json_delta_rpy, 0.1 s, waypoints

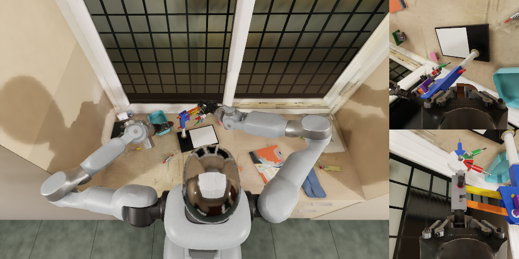R 627 15 285, 69 54 -48, -62 78 -2, 20. L 491 182 258, 55 -45 -70, -1 84 -54, 16. Camera -151 26 1309, 50 2 -86, 0 -100 -2

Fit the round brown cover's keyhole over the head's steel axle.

{"right": {"position": {"x": -12.8, "y": -7.6, "z": -0.1}, "rotation": {"roll": 0.7, "pitch": -0.1, "yaw": -5.1}, "grip": 0.07}, "left": {"position": {"x": 0.1, "y": 0.1, "z": -0.2}, "rotation": {"roll": -0.1, "pitch": 0.2, "yaw": 0.0}, "grip": 0.00}}
